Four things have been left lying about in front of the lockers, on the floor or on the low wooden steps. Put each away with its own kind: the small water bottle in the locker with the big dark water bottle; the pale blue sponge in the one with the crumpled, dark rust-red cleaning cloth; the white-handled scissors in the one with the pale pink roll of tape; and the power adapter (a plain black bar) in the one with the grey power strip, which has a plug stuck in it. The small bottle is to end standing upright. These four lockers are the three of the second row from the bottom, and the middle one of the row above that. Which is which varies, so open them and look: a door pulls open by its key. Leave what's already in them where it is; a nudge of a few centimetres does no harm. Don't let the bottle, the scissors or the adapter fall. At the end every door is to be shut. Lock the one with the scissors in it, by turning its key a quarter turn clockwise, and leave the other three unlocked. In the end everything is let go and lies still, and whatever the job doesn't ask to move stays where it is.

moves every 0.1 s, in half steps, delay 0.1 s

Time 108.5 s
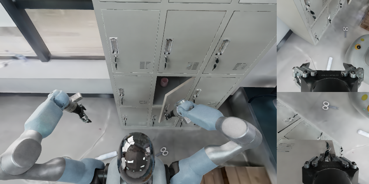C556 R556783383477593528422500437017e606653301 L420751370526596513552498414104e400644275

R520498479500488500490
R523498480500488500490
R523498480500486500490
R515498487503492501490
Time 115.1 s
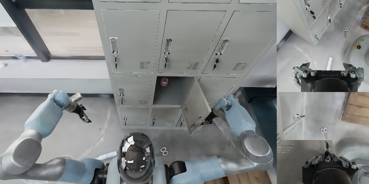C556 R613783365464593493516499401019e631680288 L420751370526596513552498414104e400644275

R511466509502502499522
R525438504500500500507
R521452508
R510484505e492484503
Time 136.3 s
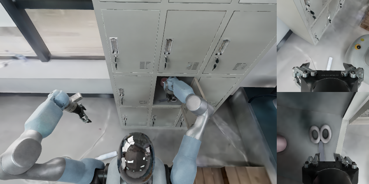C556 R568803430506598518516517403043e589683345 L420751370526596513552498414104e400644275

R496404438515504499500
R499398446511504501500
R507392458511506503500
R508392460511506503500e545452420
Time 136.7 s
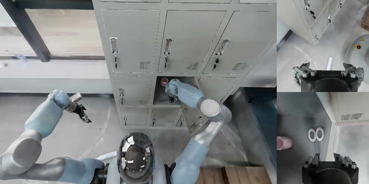C556 R569783420507596527512526404043e598668329 L420751370526596513552498414104e400644275

R511392463510506505500
R508392468508506506500
R517388473508506506500
R519390475509506508500
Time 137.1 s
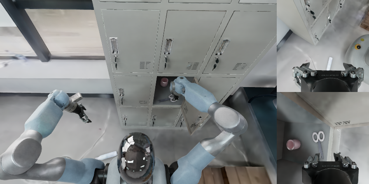C556 R571761414505595532507532405043e606660314 L420751370526596513552498414104e400644275

R524390477509506510500
R526392477509506510500
R529390478509508510500
R531390479509508510500
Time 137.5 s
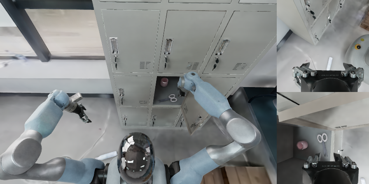C556 R577740409501593537500537407043e611657300 L420751370526596513552498414104e400644275

R537390484510506511500
R543392484510506511500
R552396485511508513500
R556398486511508515500
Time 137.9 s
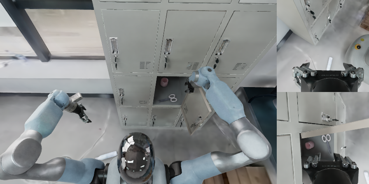C556 R584719405495590543494543410043e615657288 L420751370526596513552498414104e400644275

R573412486510508518500
R584424487510508518500e517512456
R568460494507508515500e509506470
R545486496503506509500
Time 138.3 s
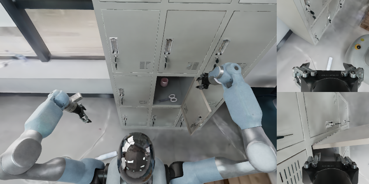C556 R598704403488587549485547413043e619660281 L420751370526596513552498414104e400644275

R532502496500502506500
R530500496502502506500
R530500496503502508500
R530502496503502508500e501500485
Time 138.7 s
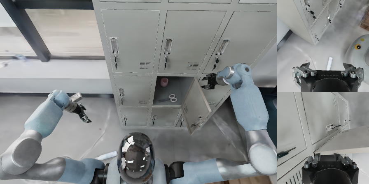C556 R604705402484586549482546413043e621662278 L420751370526596513552498414104e400644275

R528502497502502506500e496494487
R525500498501502504500
R516504499
R514512498500502506500
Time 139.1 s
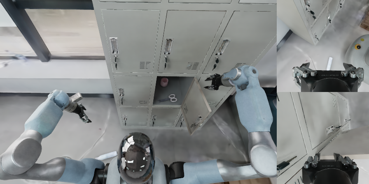C556 R608706401482585550480546414043e621662277 L420751370526596513552498414104e400644275

R512514498
R512514498e496494493
R510512499501500504500e491488492
R509510497
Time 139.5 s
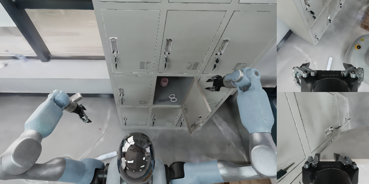C556 R611708401480584550478546414043e622663276 L420751370526596513552498414104e400644275

R508510497499500503500
R504508499
R506510500499500504500
R506510500
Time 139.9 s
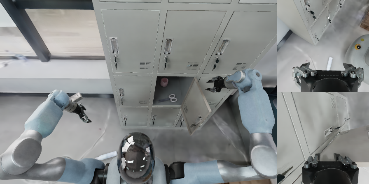C556 R612710401478584550478545414043e622662276 L420751370526596513552498414104e400644275

R508510497e494492496
R506510498499502504500e491488497
R508508497
R508506499
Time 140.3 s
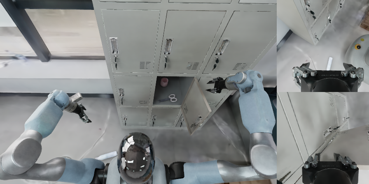C556 R613712400477584549476544413043e621662276 L420751370526596513552498414104e400644275

R506506500
R506508500501500504500
R506508500
R506506500e496494499
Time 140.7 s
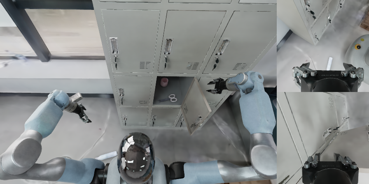C556 R614714400476584549476544414043e622662275 L420751370526596513552498414104e400644275

Re492490501
hold
hold
hold
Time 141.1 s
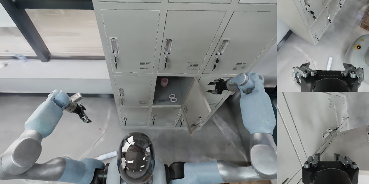C556 R615714400476584549476544414043e623664277 L420751370526596513552498414104e400644275

R500538500496498508500e510514511
R499644492483492525500e535552535
R502764468468490542500e561598556
R502822430462494550500e567628550
R499696446477498531500e537580524
